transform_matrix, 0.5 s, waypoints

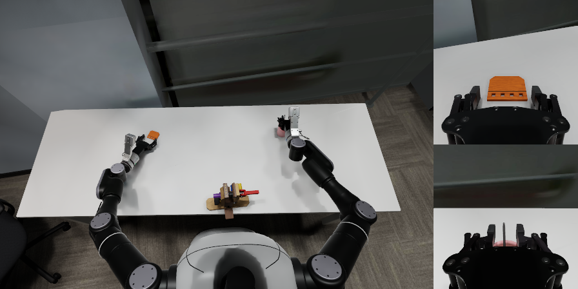R 679 -321 122, 89 -8 -44, -7 -100 4, 26. L 652 385 25, 86 -38 -35, -40 -92 0, 65. Camera 59 29 1159, 43 0 -90, -5 -100 -2
right matrix: 0.444 -0.072 0.893 0.679 0.006 -0.996 -0.084 -0.321 0.896 0.042 -0.442 0.122; gripper: 0.026
left matrix: 0.319 -0.402 0.858 0.652 -0.139 -0.916 -0.377 0.385 0.938 0.001 -0.348 0.025; gripper: 0.065

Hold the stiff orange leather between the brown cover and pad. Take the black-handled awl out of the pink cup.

right matrix: 0.442 -0.071 0.894 0.679 0.005 -0.997 -0.082 -0.321 0.897 0.041 -0.441 0.122; gripper: 0.027
left matrix: 0.319 -0.400 0.859 0.664 -0.139 -0.916 -0.375 0.380 0.938 0.001 -0.348 0.013; gripper: 0.066
